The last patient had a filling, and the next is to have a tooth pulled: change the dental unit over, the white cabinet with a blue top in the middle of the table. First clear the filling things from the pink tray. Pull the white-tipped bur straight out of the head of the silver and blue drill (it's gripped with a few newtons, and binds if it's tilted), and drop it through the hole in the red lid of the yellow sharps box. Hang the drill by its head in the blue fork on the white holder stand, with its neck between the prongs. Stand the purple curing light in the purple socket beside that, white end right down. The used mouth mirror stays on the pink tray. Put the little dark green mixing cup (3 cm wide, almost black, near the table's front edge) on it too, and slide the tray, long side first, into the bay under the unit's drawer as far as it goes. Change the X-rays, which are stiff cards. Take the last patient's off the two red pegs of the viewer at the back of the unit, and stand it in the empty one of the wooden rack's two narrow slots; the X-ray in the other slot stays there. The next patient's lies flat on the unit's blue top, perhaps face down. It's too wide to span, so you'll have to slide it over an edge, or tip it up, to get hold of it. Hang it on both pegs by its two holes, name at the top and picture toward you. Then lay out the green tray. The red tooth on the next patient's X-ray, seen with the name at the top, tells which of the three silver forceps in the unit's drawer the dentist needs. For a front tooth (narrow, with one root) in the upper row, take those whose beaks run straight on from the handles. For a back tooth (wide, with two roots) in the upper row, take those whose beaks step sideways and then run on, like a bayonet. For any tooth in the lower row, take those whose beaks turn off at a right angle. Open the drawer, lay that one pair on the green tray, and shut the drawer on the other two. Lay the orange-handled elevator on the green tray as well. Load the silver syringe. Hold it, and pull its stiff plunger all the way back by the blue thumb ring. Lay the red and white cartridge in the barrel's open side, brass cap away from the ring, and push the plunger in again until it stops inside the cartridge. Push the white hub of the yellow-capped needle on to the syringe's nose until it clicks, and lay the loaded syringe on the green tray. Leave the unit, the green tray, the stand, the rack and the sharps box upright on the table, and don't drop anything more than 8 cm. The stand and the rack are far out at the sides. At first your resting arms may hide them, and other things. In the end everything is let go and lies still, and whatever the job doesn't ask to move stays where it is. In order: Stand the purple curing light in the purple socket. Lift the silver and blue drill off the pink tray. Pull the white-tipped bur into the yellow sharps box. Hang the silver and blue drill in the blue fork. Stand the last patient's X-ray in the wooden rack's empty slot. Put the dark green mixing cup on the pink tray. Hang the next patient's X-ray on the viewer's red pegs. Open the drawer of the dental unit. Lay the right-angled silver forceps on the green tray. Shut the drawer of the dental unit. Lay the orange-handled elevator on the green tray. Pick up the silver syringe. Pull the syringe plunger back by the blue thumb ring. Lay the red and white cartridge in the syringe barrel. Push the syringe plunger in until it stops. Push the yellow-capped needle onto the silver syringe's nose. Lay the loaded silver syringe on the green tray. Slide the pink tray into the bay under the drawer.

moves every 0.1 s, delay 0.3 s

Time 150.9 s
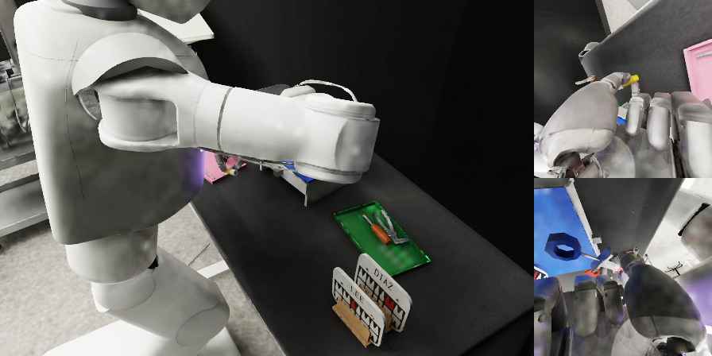C539 R505664476492599507479505402016e521586375 L469684482491576436561555557008e397598547

R502517497497504501490 L514487512508488505495e546456484
R501513498498503501490 L520495498503499500495
R500506499 L510500496
hold
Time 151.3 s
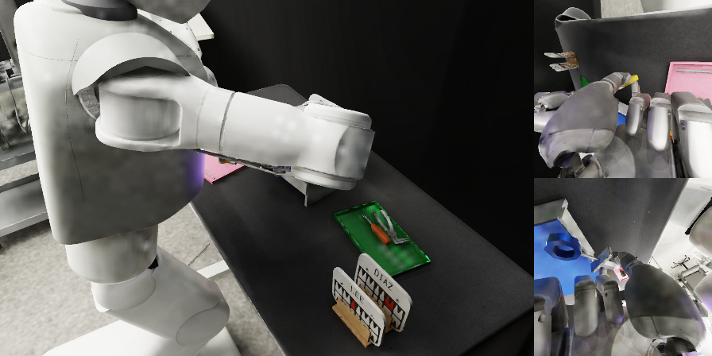C539 R507676474488599502469498405016e521591377 L470678487497581441529557577008e419573547

hold
hold
hold
L504503506
